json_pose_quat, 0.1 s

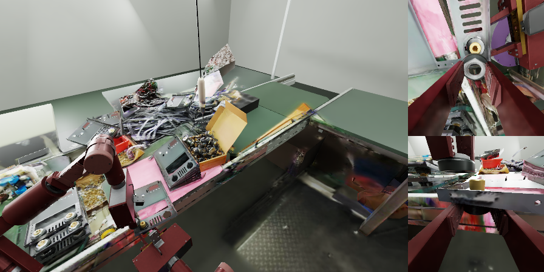R 452 206 4, 68 72 -16, 72 -69 -5, 38. L 454 235 66, -13 -6 -99, -93 -35 14, 26. Base. Camera 139 0 638, 81 -1 -59, -1 -100 0
{"right": {"position": [0.452, 0.206, 0.004], "rotation": [0.271, -0.706, -0.284, -0.589], "gripper": 0.038}, "left": {"position": [0.454, 0.235, 0.066], "rotation": [0.062, 0.820, -0.569, -0.034], "gripper": 0.026}, "base": [0.000, 0.000, 0.000]}

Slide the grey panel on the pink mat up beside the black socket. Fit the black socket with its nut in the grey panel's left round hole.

{"right": {"gripper": 0.000}, "left": {"position": [0.461, 0.219, 0.066], "rotation": [0.068, 0.817, -0.571, -0.036], "gripper": 0.000}}
